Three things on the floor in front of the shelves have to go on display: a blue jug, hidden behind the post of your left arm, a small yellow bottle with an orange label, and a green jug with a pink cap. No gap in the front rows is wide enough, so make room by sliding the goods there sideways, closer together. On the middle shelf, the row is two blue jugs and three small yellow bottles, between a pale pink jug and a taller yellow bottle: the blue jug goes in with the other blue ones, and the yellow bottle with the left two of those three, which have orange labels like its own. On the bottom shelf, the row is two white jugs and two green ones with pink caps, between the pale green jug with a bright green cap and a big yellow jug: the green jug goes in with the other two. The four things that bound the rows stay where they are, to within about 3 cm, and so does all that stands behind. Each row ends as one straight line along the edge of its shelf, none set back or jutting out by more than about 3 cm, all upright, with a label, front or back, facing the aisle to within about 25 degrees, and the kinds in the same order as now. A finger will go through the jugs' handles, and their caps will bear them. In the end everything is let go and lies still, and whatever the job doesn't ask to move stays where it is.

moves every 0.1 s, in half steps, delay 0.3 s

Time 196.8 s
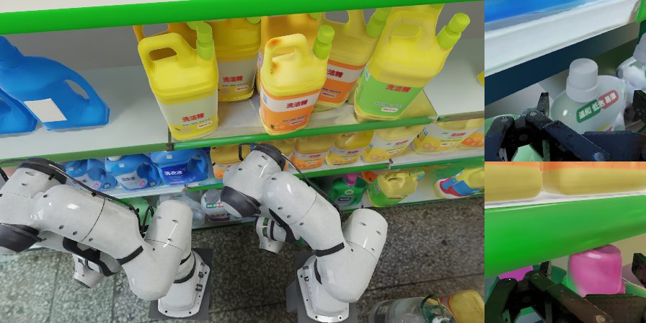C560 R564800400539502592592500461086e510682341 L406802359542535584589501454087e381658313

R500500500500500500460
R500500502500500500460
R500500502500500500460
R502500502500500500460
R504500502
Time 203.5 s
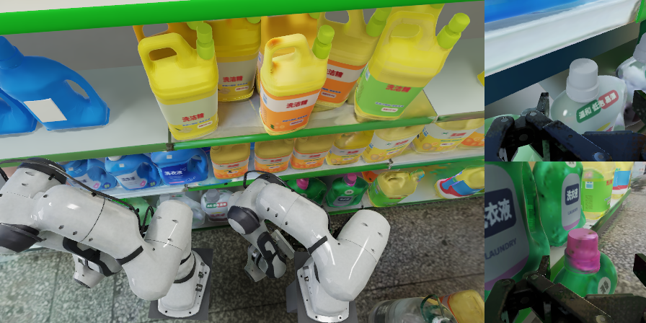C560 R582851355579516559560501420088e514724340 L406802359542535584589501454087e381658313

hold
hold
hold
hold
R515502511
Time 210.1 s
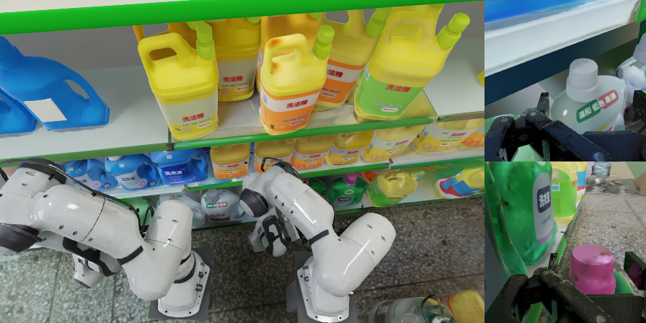C560 R596853365592515535536500407072e525724352 L406802359542535584589501454087e381658313

R498504504502474500500
R500502502500486500500
hold
hold
hold
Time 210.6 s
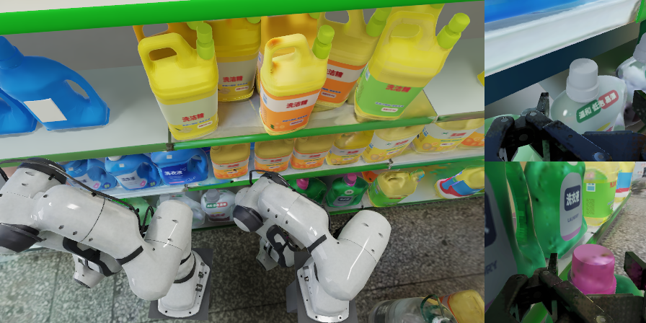C560 R596853366580515559559500420072e518727344 L406802359542535584589501454087e381658313

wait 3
R504504500
R510506503502500502500
R508504503502500502460
R504502502500500500460
R500500502500500500460
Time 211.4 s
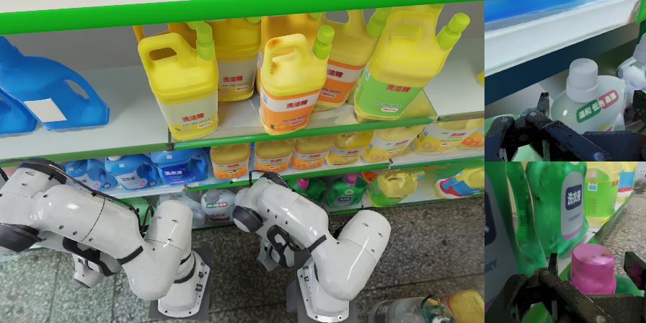C560 R596853366579515559560500420072e518728343 L406802359542535584589501454087e381658313

R500500502500500500460
R500498502500500500460
R502498498500502500460
R502498498500502500460
R502496500500502498460
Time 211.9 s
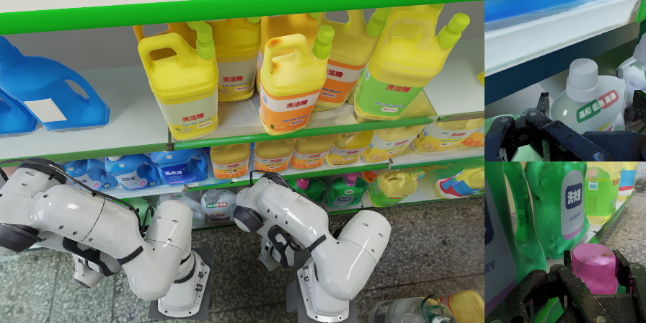C560 R597854366579515559560501420046e518728344 L406802359542535584589501454087e381658313

R502492500
R502480502502502496490
R502470504502504496490
R496454504505506492490
R490440503505506490490
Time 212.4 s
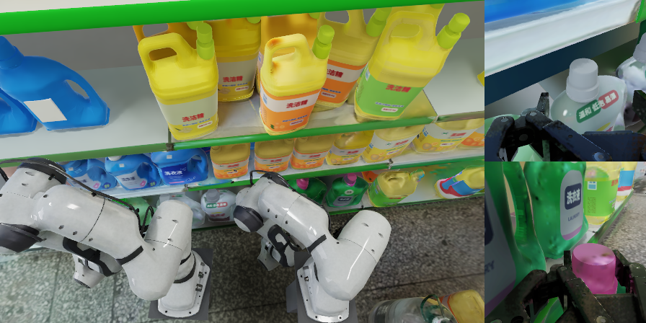C560 R597854366580515559559501419046e518728344 L406802359542535584589501454087e381658313

R476438496505504490490
R471446487503502492490
R464454476503502492490
R459456472503502492490
R451452469503500494490
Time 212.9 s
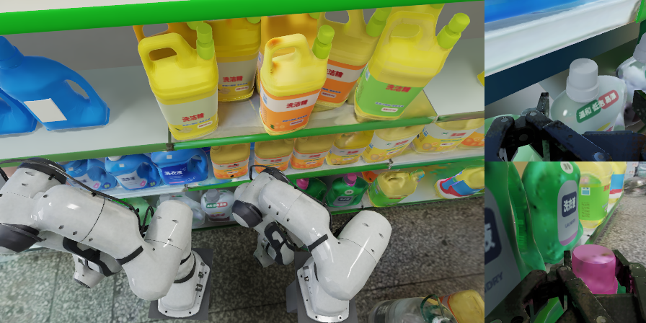C560 R594849365583515554554501416046e517722345 L406802359542535584589501454087e381658313

R451448467501498494490
R453442469501496492490
R457442470501496492490
R454440473503496492490
R452438475503494494490
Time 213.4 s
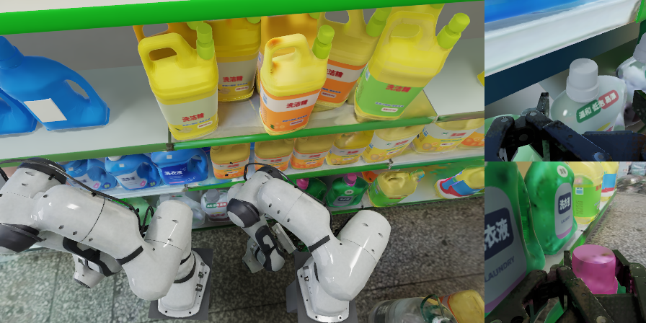C560 R582844356584517552553500415046e513716343 L406802359542535584589501454087e381658313

R452432481501492492490
R453430483501490492490
R457424490503490492490
R454424496503488492490
R455422506503486492490e479438472
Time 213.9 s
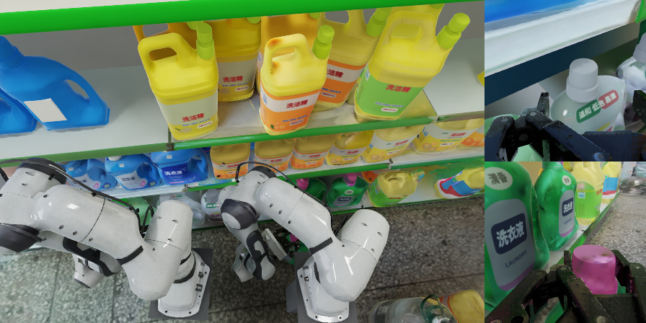C560 R569836348582518555556498417046e508708339 L406802359542535584589501454087e381658313

R455424510503486494490e481438470
R456424520505482494490
R457426526505480494490
R459430534505478492490
R460434540503478494490
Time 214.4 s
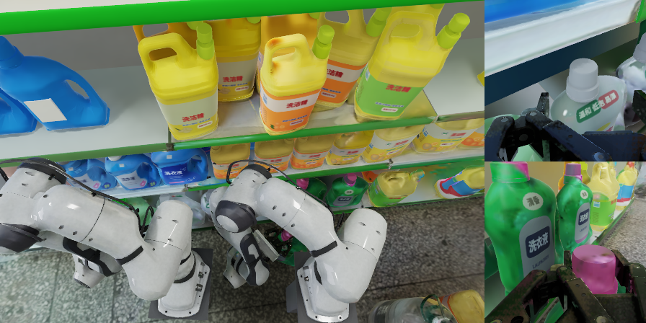C560 R557824348576519563564498423046e504696334 L406802359542535584589501454087e381658313

R457438546503478494490
R455442548505476494490
R455450550507476495490
R460458544507476495490
R473464534504484496490
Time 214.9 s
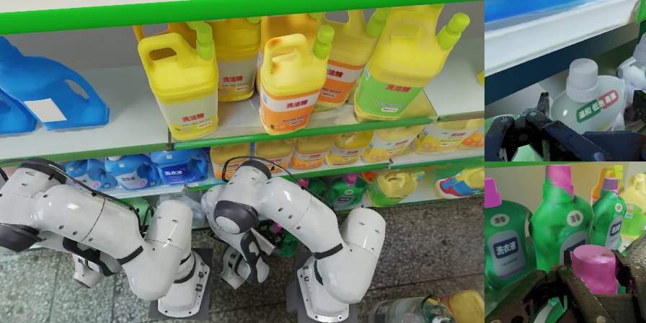C560 R546814356563519575577497436046e503685330 L406802359542535584589501454087e381658313

R477464528506488497490
R477466526507488495490
R474466524507488495490
R478466520506490497490
R482466516506492497490
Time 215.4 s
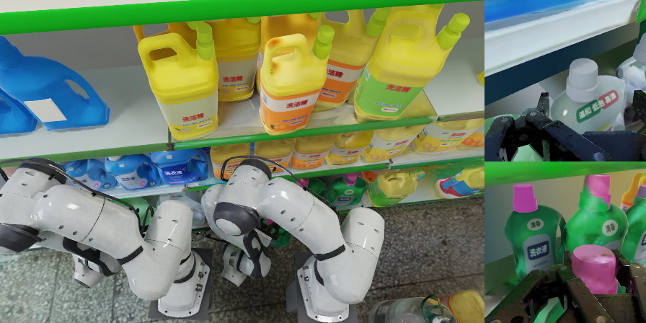C560 R538811364553519583585497447046e503681329 L406802359542535584589501454087e381658313

R486468517506492497490
R487470515507492495490
R484470517507492495490
R482468516508492497490
R485468515508494497490
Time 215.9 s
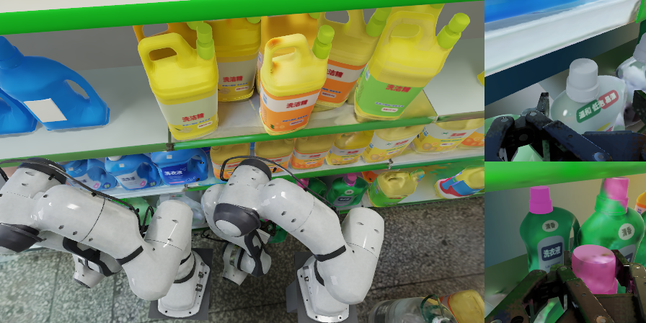C560 R534810367546519586588497453046e503679328 L406802359542535584589501454087e381658313

R489468509506496497490
R493470505507498495490
R495470506507498495490
R495470506508498497490
R495470508508498497490
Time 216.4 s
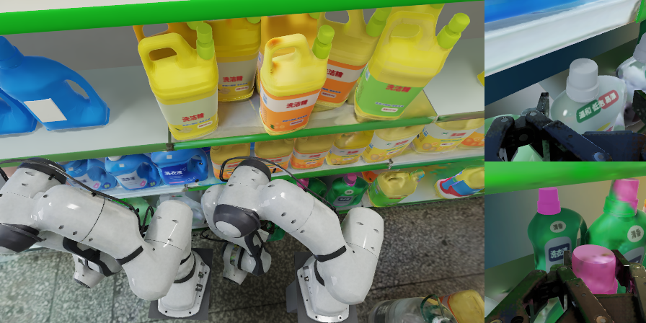C560 R532810369544519588590498456046e503679327 L406802359542535584589501454087e381658313

R496478504
R498484502
R500486502
R498492502
hold
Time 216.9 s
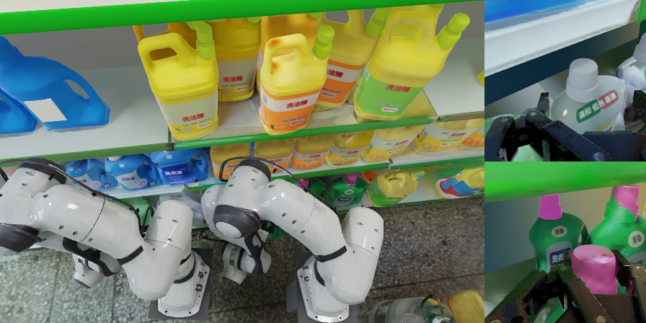C560 R532808370544516589590498456046e503678327 L406802359542535584589501454087e381658313

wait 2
R497498510
R494500518
R489502533
R488504543500500504490
R491506555
R492506562
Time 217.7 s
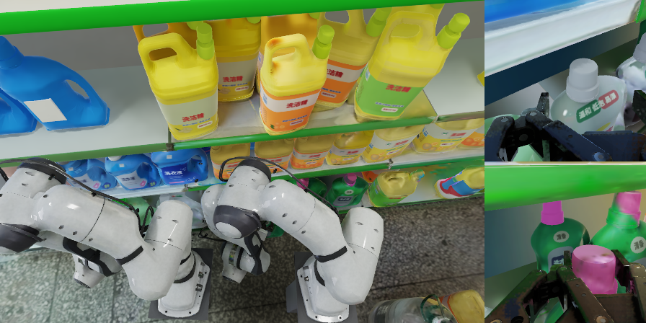C560 R531806372543515589590498456046e503678327 L406802359542535584589501454087e381658313

R494506562
R494508562
R492510562
R492512562
R493510554
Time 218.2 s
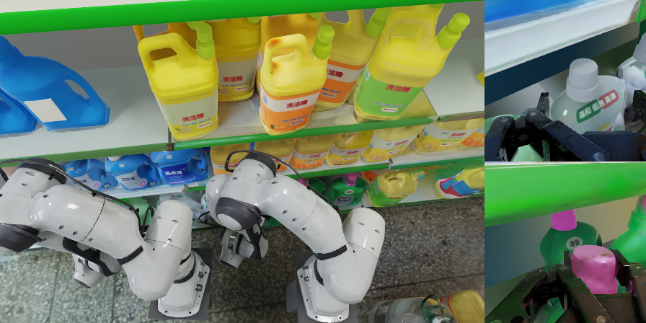C560 R528807386544515589590499456046e506677332 L406802359542535584589501454087e381658313

R494508546
R495506532
R496508526
R498506520
R498506516
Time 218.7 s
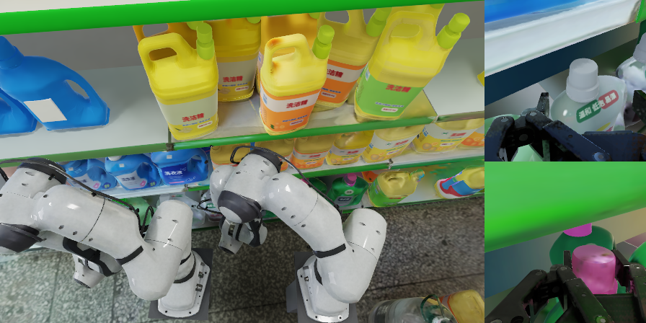C560 R527808398544516589590499456046e508679336 L406802359542535584589501454087e381658313

R499510512
R497514508
R492518495
R489514485
R488510481
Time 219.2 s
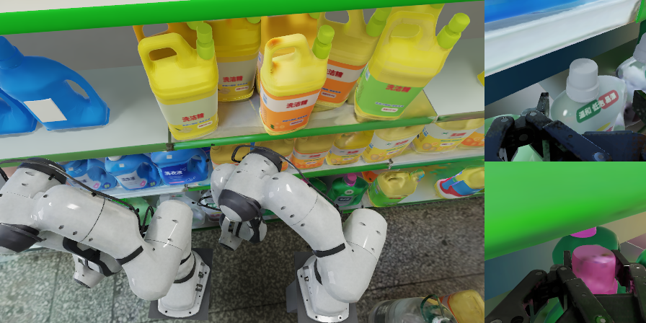C560 R527810401544516588590499456046e508680337 L406802359542535584589501454087e381658313

R489510485
R493510491
R493510491
R493510489
R493510489
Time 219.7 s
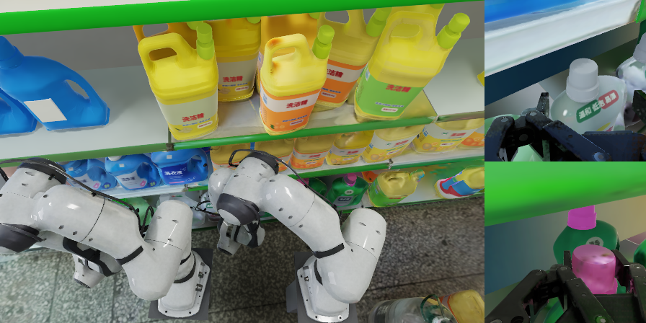C560 R525812398544515589590499456046e507683336 L406802359542535584589501454087e381658313

R497506494500500500540
R498504500500500500540
R498504502500500500540
R500522496493500505534
R502532496491498505525
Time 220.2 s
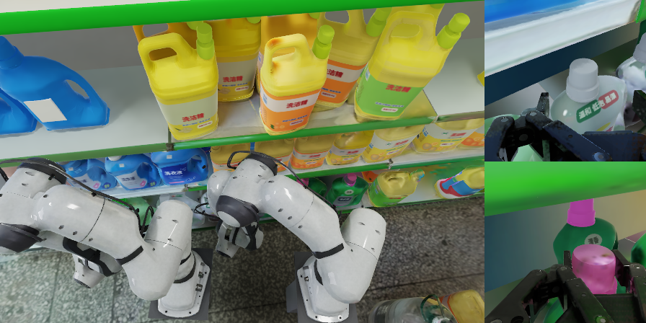C560 R524811396544514589590498456049e506683335 L406802359542535584589501454087e381658313

R502530498493498505517
R500530498493500505508
R502522500
R498514500
R498506498
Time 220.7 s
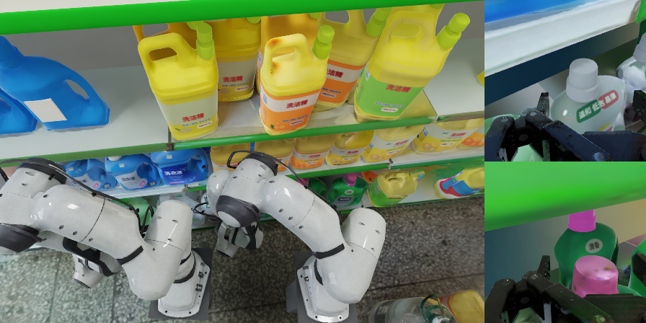C560 R524811396544514589590499456088e506682334 L406802359542535584589501454087e381658313

R500504498
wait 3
R493500485500490498500
R487498473500482498500
R478490456500474500500
R473486451500470502500
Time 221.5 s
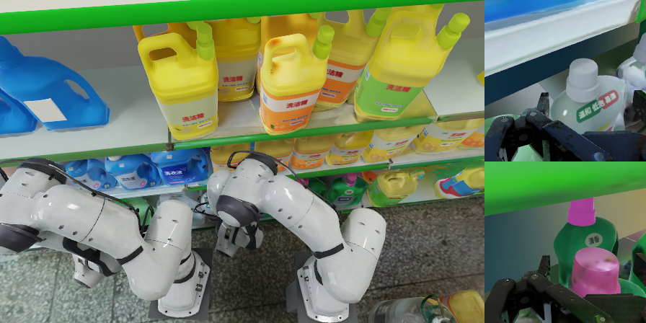C560 R523813395543516589590499457088e506683334 L406802359542535584589501454087e381658313

R474484453489472507500
R482488454481476508500
R484486460479484508500
R485486466483488506500
R485492470487490505500
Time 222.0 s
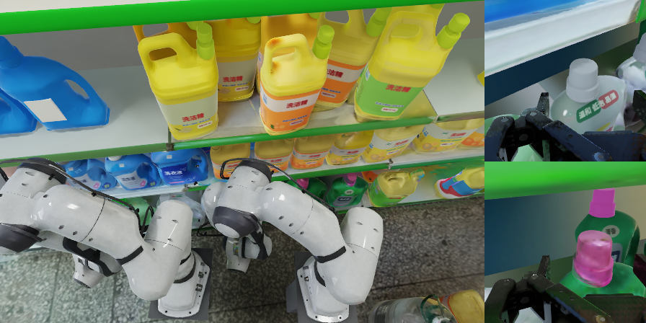C560 R517812384521521596598500479088e503679327 L406802359542535584589501454087e381658313

R493496485494494503500
R495496487496498502500
R493498485496498502500
R492494483496496502500
R493492487496496502500
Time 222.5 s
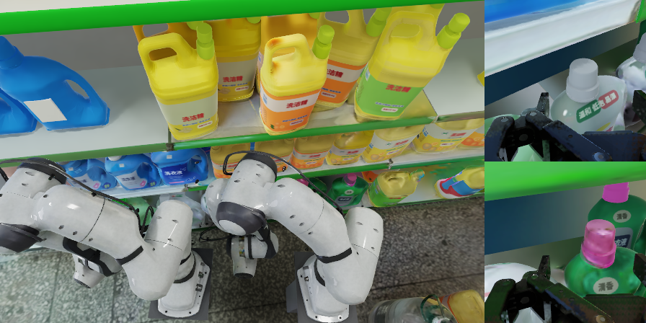C560 R514810377511533594599503488088e506668326 L406802359542535584589501454087e381658313

R493496489496496502500
R493496489496496502500
R493496487496498502500
R497496492
R498496498
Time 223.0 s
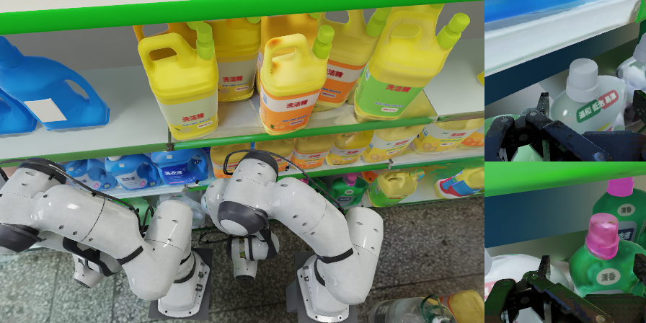C560 R512809373507537593600504491088e506666325 L406802359542535584589501454087e381658313

hold
hold
hold
hold
hold
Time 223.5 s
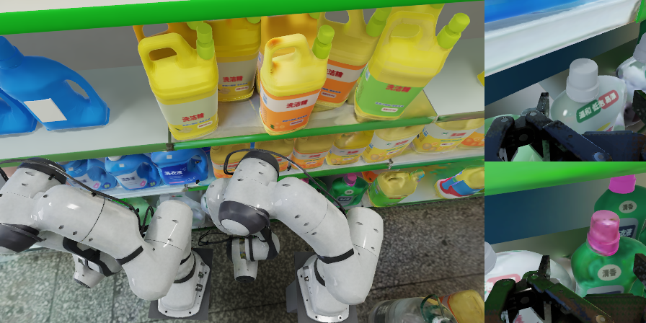C560 R511809372506538592600504491088e507665325 L406802359542535584589501454087e381658313

hold
hold
hold
hold
hold
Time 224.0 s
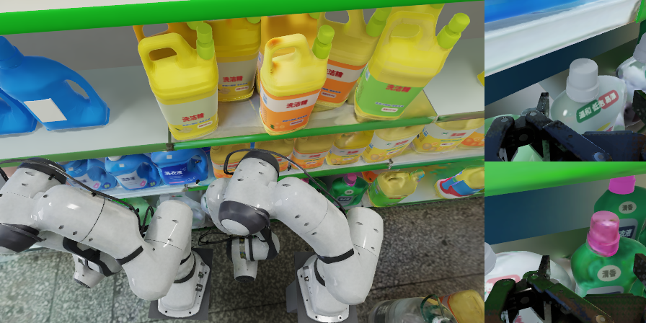C560 R511809372506538592600504491088e507665325 L406802359542535584589501454087e381658313

hold
hold
hold
hold
hold
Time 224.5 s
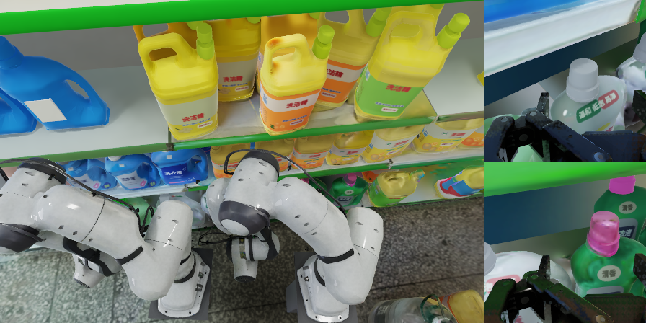C560 R511809372506538592600504491088e507665325 L406802359542535584589501454087e381658313

done
